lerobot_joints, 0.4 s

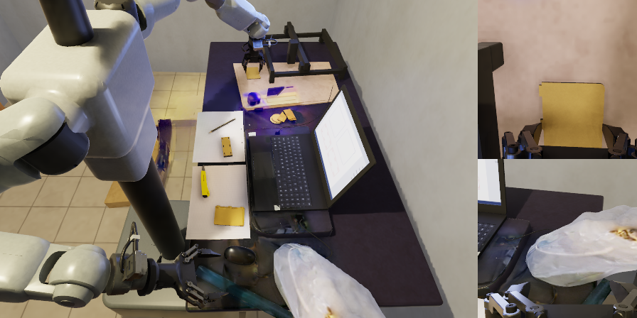R joints 44 -62 -106 138 41 -19 -17, 301 -331 202, 80 22 -56, 27 -96 1, 89. L joints 154 28 -64 -42 -20 -14 44, 376 759 21, -2 21 -98, -99 -13 -1, 71. Camera 345 -538 901, -2 62 -78, 100 3 0
{"right_j1.pos": 43.6, "right_j2.pos": -61.8, "right_j3.pos": -105.8, "right_j4.pos": 138.5, "right_j5.pos": 41.2, "right_j6.pos": -19.0, "right_j7.pos": -17.3, "right_grip.pos": 100, "left_j1.pos": 154.4, "left_j2.pos": 27.6, "left_j3.pos": -63.7, "left_j4.pos": -42.2, "left_j5.pos": -19.5, "left_j6.pos": -14.1, "left_j7.pos": 43.5, "left_grip.pos": 80}

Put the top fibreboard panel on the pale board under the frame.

{"right_j1.pos": 43.6, "right_j2.pos": -61.8, "right_j3.pos": -105.8, "right_j4.pos": 138.5, "right_j5.pos": 41.2, "right_j6.pos": -19.0, "right_j7.pos": -17.3, "right_grip.pos": 100, "left_j1.pos": 154.4, "left_j2.pos": 27.6, "left_j3.pos": -63.7, "left_j4.pos": -42.2, "left_j5.pos": -19.5, "left_j6.pos": -14.2, "left_j7.pos": 43.6, "left_grip.pos": 97}
